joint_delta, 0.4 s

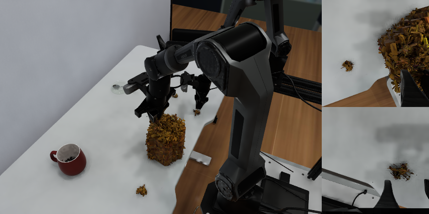R joints 45 119 -38 3 12 21, 220 -126 67, 7 6 -100, 33 -94 -4, 52. L joints -30 99 -54 1 43 -10, 284 151 215, 8 -5 -100, -38 -93 2, 18. Camera 39 618 780, 31 -64 -71, -90 -43 0

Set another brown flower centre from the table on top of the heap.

R500500500500500500501 L487477568501444479486
